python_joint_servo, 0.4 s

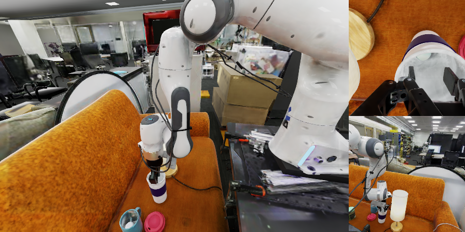R joints -5 65 2 -111 -34 177 20, 515 16 127, 3 -1 -100, -13 99 -2, 45. Camera 293 443 718, 23 -86 -46, -97 -24 -4
arm.servo_j([-0.086, 1.136, 0.041, -1.939, -0.588, 3.095, 0.354])
arm.gripper.move(0.045)

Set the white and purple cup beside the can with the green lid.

arm.servo_j([-0.092, 1.083, 0.045, -1.991, -0.592, 3.094, 0.356])
